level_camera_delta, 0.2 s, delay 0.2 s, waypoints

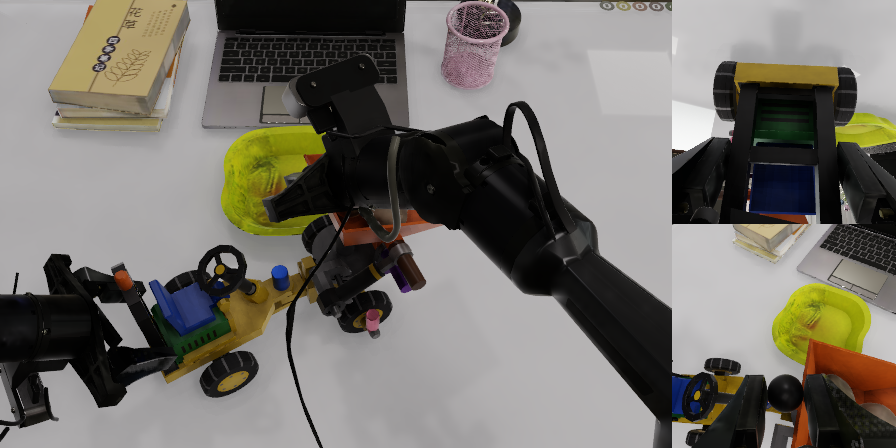R -19 504 397, -47 71 53, 82 13 56, 23. L -190 617 299, 63 69 36, -50 0 87, 66. Camera 726, 0 83 56, 100 0 0

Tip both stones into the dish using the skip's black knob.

R482523487495500502489 L501500501500500500494
